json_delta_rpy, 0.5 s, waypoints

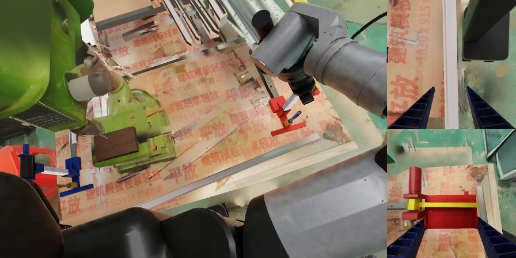R 281 -587 254, -1 -51 -86, -100 2 0, 82. L 96 318 61, 2 -42 -91, -100 -5 0, 57. Camera 74 -247 843, 31 1 -95, -31 -94 -11

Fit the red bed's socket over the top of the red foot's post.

{"right": {"position": {"x": 0.7, "y": -1.5, "z": 0.2}, "rotation": {"roll": -0.2, "pitch": -0.2, "yaw": 0.0}, "grip": 0.40}, "left": {"position": {"x": 0.3, "y": 0.1, "z": 0.0}, "grip": 0.56}}
